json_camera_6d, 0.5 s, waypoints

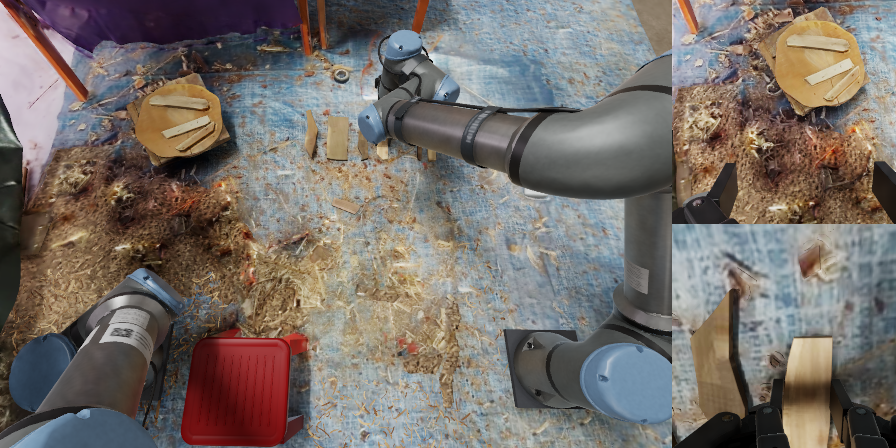R 144 -253 936, -1 43 90, 100 6 -1, 33. L -535 -174 432, 0 -13 99, 100 -2 -1, 87. Camera 821, -1 -33 -95
{"right": {"position": [0.144, -0.253, 0.936], "rotation": [0.056, -0.901, 0.430, 0.998, 0.056, -0.012], "gripper": 0.033}, "left": {"position": [-0.535, -0.174, 0.432], "rotation": [-0.023, -0.991, -0.135, 1.000, -0.023, -0.007], "gripper": 0.087}}

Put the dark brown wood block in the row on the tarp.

{"right": {"position": [0.144, -0.255, 0.929], "rotation": [0.055, -0.901, 0.429, 0.998, 0.056, -0.012], "gripper": 0.044}, "left": {"position": [-0.535, -0.174, 0.432], "rotation": [-0.023, -0.991, -0.135, 1.000, -0.023, -0.007], "gripper": 0.088}}
